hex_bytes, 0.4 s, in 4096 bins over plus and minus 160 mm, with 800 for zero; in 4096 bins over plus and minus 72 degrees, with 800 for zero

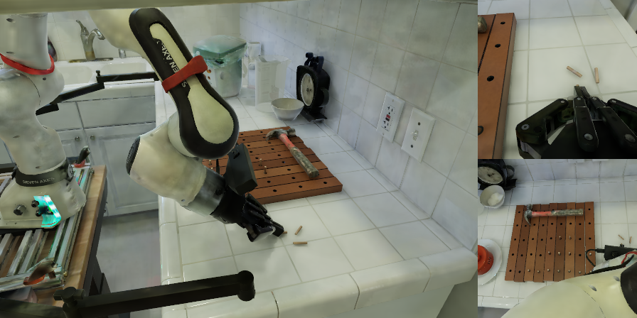R 83 486 504, 79 61 10, 13 0 -99, 4. Camera 500, 0 52 86, 100 0 0

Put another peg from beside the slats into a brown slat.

A0176F6678CC76F6FEFF2
